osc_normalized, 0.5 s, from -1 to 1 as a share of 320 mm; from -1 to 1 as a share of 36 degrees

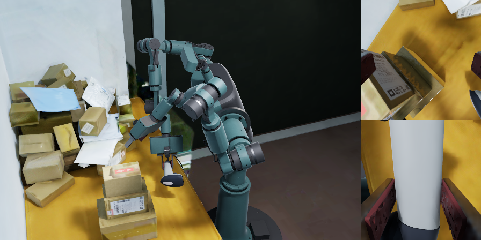R 396 21 114, 2 45 -89, 100 -5 -1, 35. L 540 141 370, 57 -14 -81, -60 -74 -30, 86. Base. Head 0 72. Camera 541 1434 1350, -12 -82 -56, -99 14 0

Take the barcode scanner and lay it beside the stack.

[0.000, 0.000, 0.000, 0.000, 0.000, 0.000, 1.00, -0.042, -0.061, -0.210, 0.066, 0.155, -0.452, -1.00, 0.000, 0.000, 0.000, 0.000, 0.000]
